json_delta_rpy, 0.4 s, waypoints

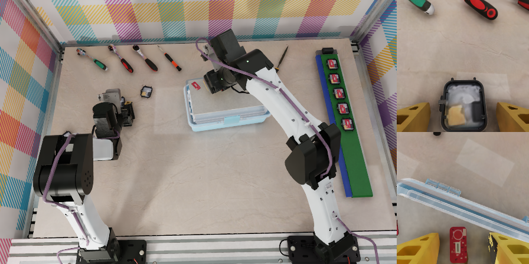R 495 -18 137, 41 24 -88, 49 -87 -1, 42. L 479 324 13, 86 5 -51, 6 -100 -1, 55. Camera 28 38 902, 36 1 -93, -2 -100 -2

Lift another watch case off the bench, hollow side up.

{"right": {"position": {"x": -5.1, "y": 1.8, "z": -5.0}, "rotation": {"roll": -0.9, "pitch": 0.7, "yaw": 0.2}, "grip": 0.44}, "left": {"position": {"x": 0.0, "y": 0.6, "z": 0.0}, "rotation": {"roll": -0.1, "pitch": 0.5, "yaw": -0.3}, "grip": 0.61}}
